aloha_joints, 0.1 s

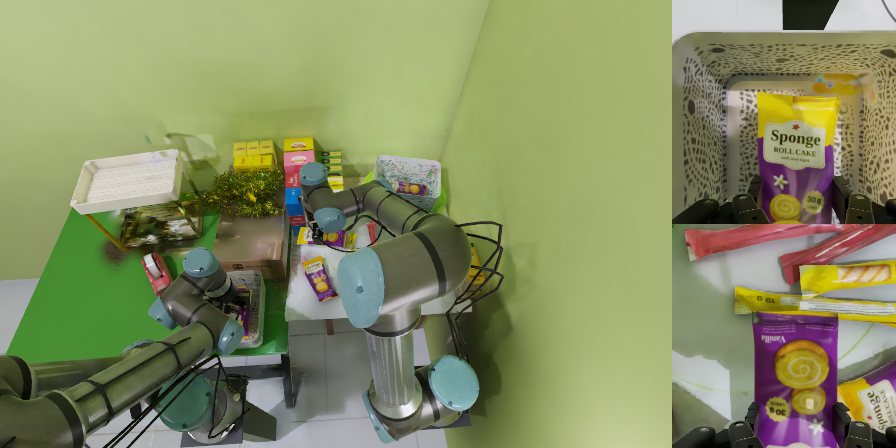R joints 107 -69 104 -124 -90 -63, 508 -11 87, -1 0 -100, -99 16 1, 59. L joints 56 -109 151 -132 -90 -34, 283 272 53, 1 0 -100, 0 100 0, 57. Camera -135 -48 1098, 56 -1 -83, -6 -100 -2
[0.972, -1.901, 2.640, -2.312, -1.570, -0.597, 0.65, 1.868, -1.209, 1.809, -2.166, -1.570, -1.107, 0.67]

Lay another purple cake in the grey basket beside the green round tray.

[0.974, -1.857, 2.659, -2.375, -1.570, -0.596, 0.65, 1.866, -1.242, 1.784, -2.111, -1.569, -1.108, 0.67]
